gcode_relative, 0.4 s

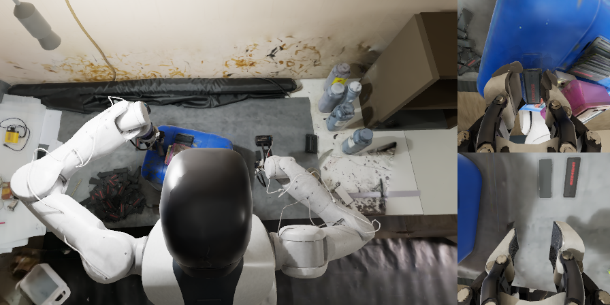R 358 -213 122, 35 13 -93, 8 -99 -11, 39. L 415 213 267, 1 -14 -99, 24 -96 14, 20. Camera 11 -43 1351, 31 -2 -95, -3 -100 1

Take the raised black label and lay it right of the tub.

T1 G91 G1 X1.7 Y19.3 Z97.6 A18.2 B1.4 C0.5 S39.8
T2 G91 G1 X-12.0 Y9.8 Z62.6 A-15.6 B-4.4 C-0.9 S7.5
